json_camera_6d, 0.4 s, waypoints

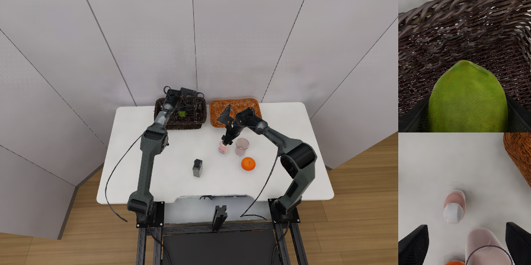R 146 18 1038, -17 36 92, 54 -74 39, 73. L -89 -133 1217, 13 20 97, 95 25 -18, 56. Camera 1078, -3 -50 -87
{"right": {"position": [0.146, 0.018, 1.038], "rotation": [-0.821, -0.566, 0.068, 0.544, -0.741, 0.394], "gripper": 0.073}, "left": {"position": [-0.089, -0.133, 1.217], "rotation": [0.283, -0.945, 0.162, 0.951, 0.254, -0.179], "gripper": 0.056}}

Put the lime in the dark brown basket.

{"right": {"position": [0.146, 0.035, 1.038], "rotation": [-0.843, -0.532, 0.084, 0.514, -0.749, 0.418], "gripper": 0.072}, "left": {"position": [-0.091, -0.131, 1.232], "rotation": [0.263, -0.953, 0.149, 0.957, 0.238, -0.168], "gripper": 0.015}}
